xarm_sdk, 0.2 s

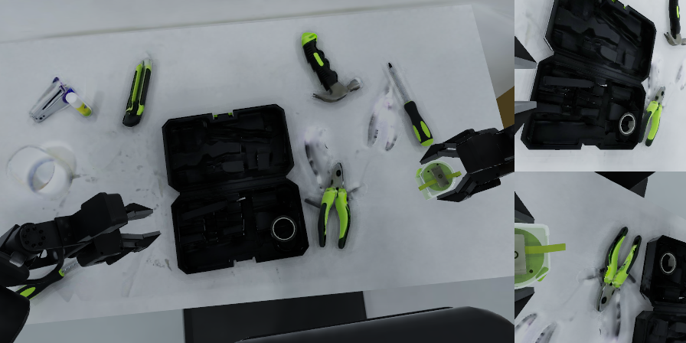R 283 -293 106, -13 48 -87, 97 24 -1, 61. L 248 220 121, 17 -59 -79, -96 -27 0, 33. Camera 157 40 835, 23 -2 -97, -10 -99 0
right.set_servo_cartesian([283.1, -292.7, 106.2, -179.5, -29.8, 103.8])
right.set_gripper_position(487)
left.set_servo_cartesian([248.4, 220.5, 121.3, -179.7, -37.6, -74.3])
left.set_gripper_position(261)

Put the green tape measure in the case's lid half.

right.set_servo_cartesian([306.4, -228.0, 111.2, -180.6, -30.2, 105.1])
right.set_gripper_position(159)
left.set_servo_cartesian([227.6, 276.7, 119.5, -180.0, -36.5, -71.6])
left.set_gripper_position(265)
